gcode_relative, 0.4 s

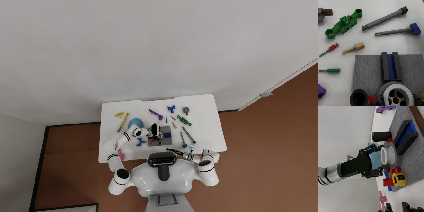R 157 -63 92, 41 90 -14, -11 -10 -99, 23. L 291 5 78, -1 -50 -87, -100 1 0, 53. Camera 74 11 1396, 36 -2 -93, -10 -100 -1

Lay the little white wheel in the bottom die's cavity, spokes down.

T2 G91 G1 X-0.3 Y-0.1 Z0.1 A0.0 B0.0 C0.0 S58.4
